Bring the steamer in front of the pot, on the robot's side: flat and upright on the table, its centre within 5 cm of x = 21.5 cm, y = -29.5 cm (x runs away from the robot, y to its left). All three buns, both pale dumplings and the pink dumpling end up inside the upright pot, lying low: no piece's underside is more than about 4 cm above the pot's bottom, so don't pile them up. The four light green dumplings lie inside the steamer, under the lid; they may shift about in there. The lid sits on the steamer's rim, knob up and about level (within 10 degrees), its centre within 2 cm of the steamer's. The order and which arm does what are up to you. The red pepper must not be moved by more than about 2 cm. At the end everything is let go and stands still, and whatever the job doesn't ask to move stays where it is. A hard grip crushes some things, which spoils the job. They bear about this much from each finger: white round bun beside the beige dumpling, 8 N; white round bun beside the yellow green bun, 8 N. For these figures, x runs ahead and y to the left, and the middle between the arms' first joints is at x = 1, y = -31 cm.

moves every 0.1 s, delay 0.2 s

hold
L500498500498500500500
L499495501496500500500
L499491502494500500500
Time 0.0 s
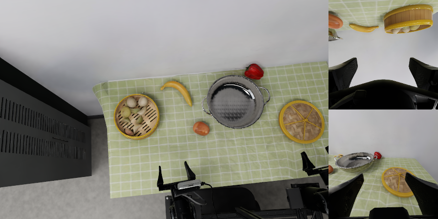C575 R662718266477525594597499524100 L512719250480528594402490482100

L498487503491499500500
L498485505489499500500
L498484508487500500500
L498483511486500500500
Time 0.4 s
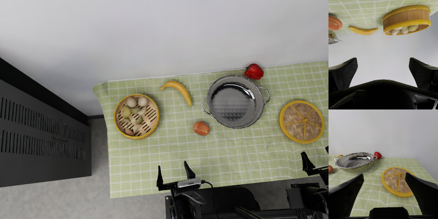C575 R662718266477525594597499524100 L511716250479536591402487482100

L497483514484500500500
L496483518482500500500
L495484522481500500500
L494487526480501500500
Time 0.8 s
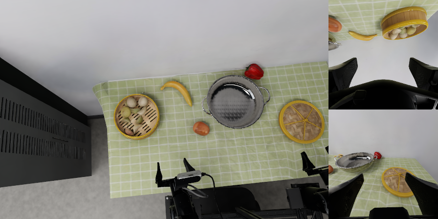C575 R662718266477525594597499524100 L510710254478551583403484484100

L493490530479501499500
L493494534478501499500
L492498537478501498500
L491503539478501498500
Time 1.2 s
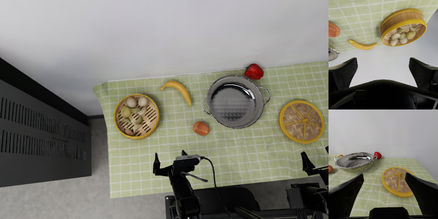C575 R662718266477525594597499524100 L508706264478568570403480489100

L490508541478502498500
L490513542478502498500
L490519542478502497500
L490525540478502497500
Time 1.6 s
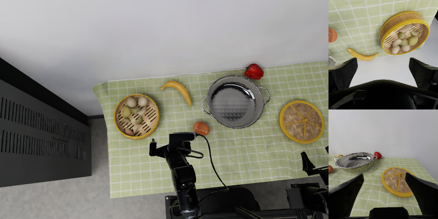C575 R662718266477525594597499524100 L504708278480584551402480496100

L491528538479502497500
L491532536480502496500
L492534532481502496500
L492536529482502496500
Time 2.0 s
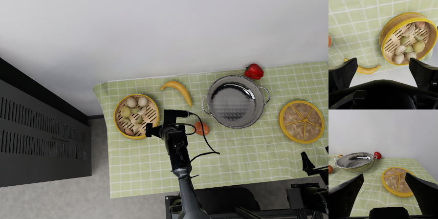C575 R662718266477525594597499524100 L501717291483594530402482503100

L494536525483502496500
L494536521485502496500
L496533516487501496500
L497530513489501496500
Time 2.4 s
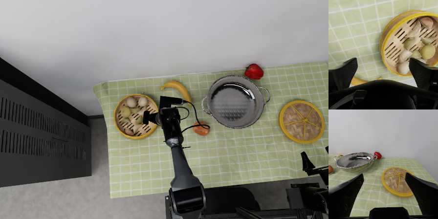C575 R662718266477525594597499524100 L498729300487598513401486509100

L498525510490501497500
L499520506492501497500
L500513503494500498500
L500507501497500498500
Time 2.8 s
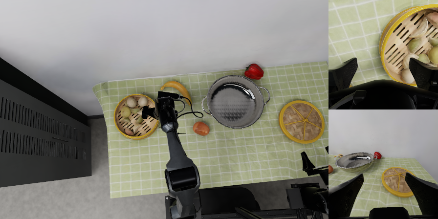C575 R662718266477525594597499524100 L497738304489599503401489511100

L501504501
L501503501
L501503500
L501503500
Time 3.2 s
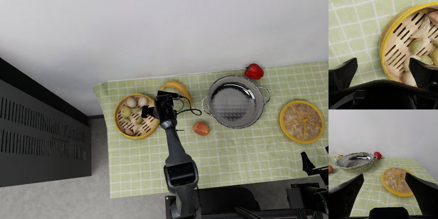C575 R662718266477525594597499524100 L496739305490599502401490512100

L501503500
L501502500
hold
hold
hold
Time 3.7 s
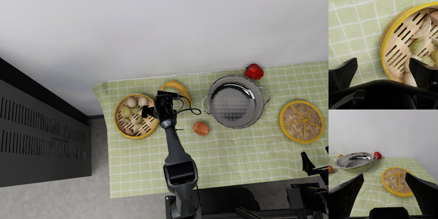C575 R662718266477525594597499524100 L497740305491600500401491512100

hold
L500513500500500500460
L500525500500500500460
L500534500500500500460
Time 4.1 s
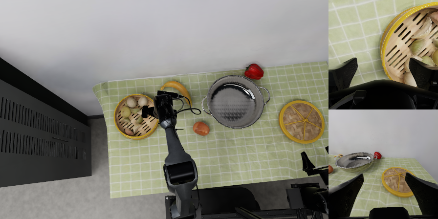C575 R662718266477525594597499524100 L497740305491600500401491512087

L500538500500500500478
L501531500500500501490
L501524500
L501514500501500501460
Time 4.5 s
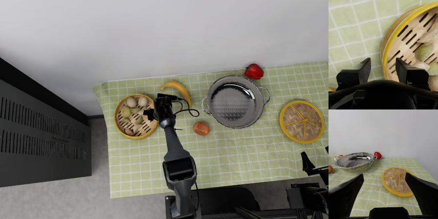C575 R662718266477525594597499524100 L497750304492600499401492512046

L501508500501500501460
L501504500501500501469
L501503500500500501488
L501503500500500501493
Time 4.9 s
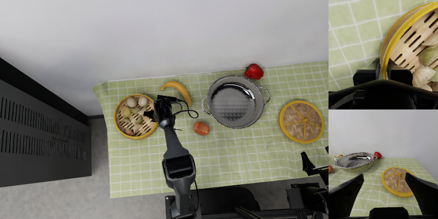C575 R662718266477525594597499524100 L496753304492600499401492512008

L501503499500499500493
L501503500500499500493
L501494500
L501485500
L501477499
L500468501
L500470502
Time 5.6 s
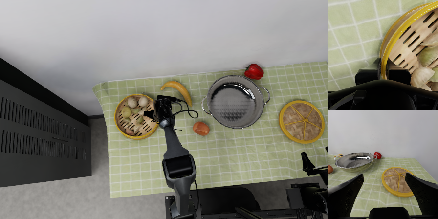C575 R662718266477525594597499524100 L497753304492600499401492511008

L499474505503500501493
L499479507505501501493
L499481507505501501493
L498481507505501501493
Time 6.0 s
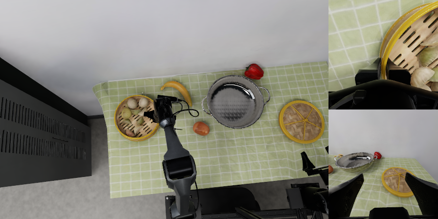C575 R662718266477525594597499524100 L497750302493600495401493511008

L498482506504501501493
L499485506503501501493
L499490504
L499495501
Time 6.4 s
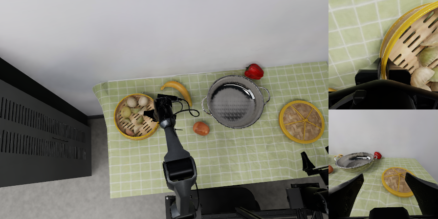C575 R662718266477525594597499524100 L497747304492600499401492511008

L499499500
hold
hold
hold
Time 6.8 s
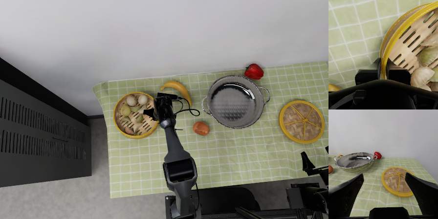C575 R662718266477525594597499524100 L497745304492600499401492511008

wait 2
L509501488500502500493
L517501475500505500493
L516502476500505500493
L518503476501506500493
L520503473501507501493
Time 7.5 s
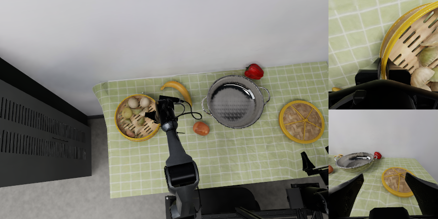C575 R662718266477525594597499524100 L501745298492600498401493515008

L523503467501507501493
L517503475501506500493
L517503475501506500493
L519504472501507500493
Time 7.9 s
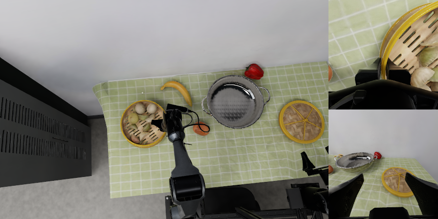C575 R662718266477525594597499524100 L508745289492600499403492522008

L523504466501507500493
L518504475500505500493
L518504475500506501493
L520504472501507501493
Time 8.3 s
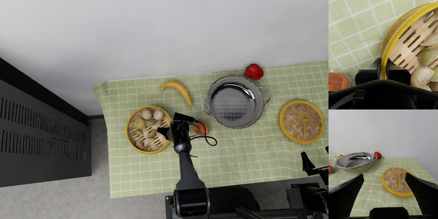C575 R662718266477525594597499524100 L514744280492600501405492529008

L524505465500508501493
L517505474500505500493
L517505474500505500493
L520505472501506500493
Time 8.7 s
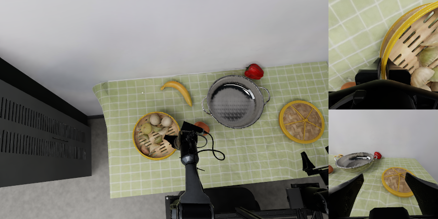C575 R662718266477525594597499524100 L522744271492600501408492538008

L524505466500507500493
L517505474500505500493
L517505474500505501493
L521505471500507501493
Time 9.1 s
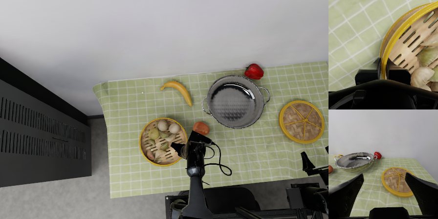C575 R662718266477525594597499524100 L528744263492600503411492545008

L525505465500509501493
L517505474499506500493
L517505474499506501493
L520506471499507501493
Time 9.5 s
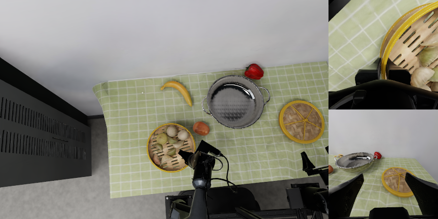C575 R662718266477525594597499524100 L536744254493600505416491554008

L525506464498509501493
L516506472498506501493
L516506473498507502493
L520506471498509502493
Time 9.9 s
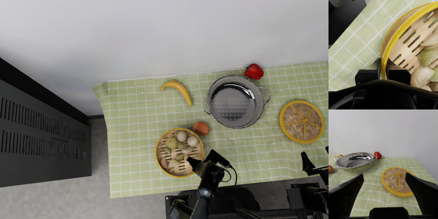C575 R662718266477525594597499524100 L545744247495600507422491563008

L524506466498512503493
L527505467498515503493
L528505469498517503493
L519505479499513503493
